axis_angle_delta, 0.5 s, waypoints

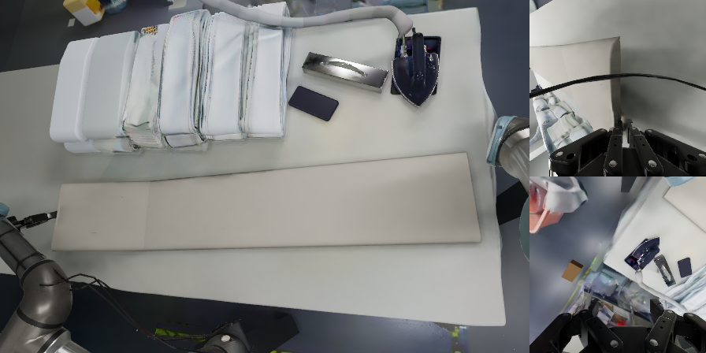R 380 -573 436, 49 2 -87, -3 100 0, 87. L 716 897 79, 10 -70 -71, 37 69 -62, 9. Camera 0 5 1058, 38 13 -92, -45 -84 -31

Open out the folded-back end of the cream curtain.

left position: 0.1 0.3 -2.4; rotation: 0.51 -0.82 -0.25 0.4; gripper: 0.0
